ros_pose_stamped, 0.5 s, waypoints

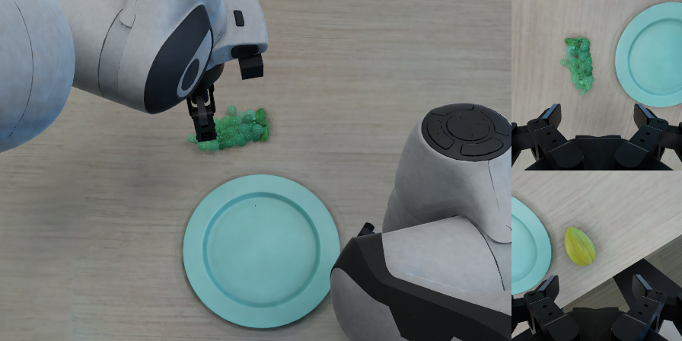R 289 -177 189, -21 -6 -98, -51 -84 16, 85. L 539 85 194, 0 -1 -100, -98 -20 0, 85. Camera 150 1 930, 37 1 -93, 2 -100 0
right_pose: {position: {x: 0.2886, y: -0.1767, z: 0.1890}, orientation: {x: 0.956, y: -0.273, z: -0.093, w: 0.056}}
right_gripper: {position: 0.0850}
left_pose: {position: {x: 0.5386, y: 0.0847, z: 0.1944}, orientation: {x: 0.775, y: -0.632, z: 0.004, w: 0.002}}
left_gripper: {position: 0.0849}

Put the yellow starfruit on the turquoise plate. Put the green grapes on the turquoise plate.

right_pose: {position: {x: 0.2837, y: -0.1620, z: 0.0935}, orientation: {x: 0.996, y: -0.044, z: -0.076, w: 0.027}}
left_pose: {position: {x: 0.5836, y: 0.0583, z: 0.0927}, orientation: {x: 0.811, y: -0.585, z: -0.001, w: 0.000}}
